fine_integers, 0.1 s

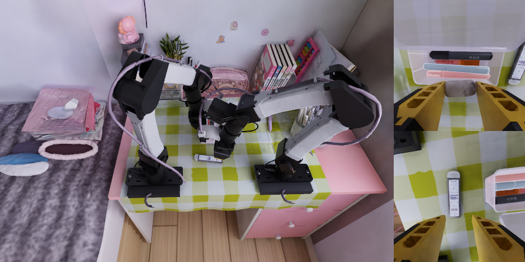R 86 -1 60, 7 27 -96, 99 -14 3, 43. L 221 56 64, 1 -21 -98, -100 2 -2, 48. Camera -382 90 743, 63 -2 -77, -3 -100 0
8572,-79,5992,-22319,-19397,-3501,4342,22110,5588,6366,20976,-21365,2360,4838

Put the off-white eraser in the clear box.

8574,-78,5994,-22322,-19394,-3502,4448,23300,4899,7358,20794,-21799,2939,469
